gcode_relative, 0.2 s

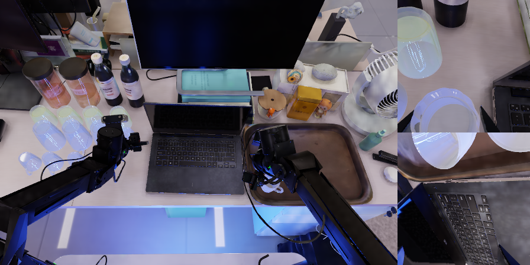R 333 -204 133, 49 16 -86, -85 30 -43, 74. L 431 180 87, 80 -8 -60, 1 -99 15, 46. Camera -4 -29 847, 51 -3 -86, -1 -100 2

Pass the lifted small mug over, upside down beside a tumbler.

T1 G91 G1 X7.2 Y-13.3 Z-4.7 A-1.0 B5.8 C-4.1 S74.0
T2 G91 G1 X9.2 Y8.6 Z-19.3 A5.2 B-1.1 C1.9 S0.0
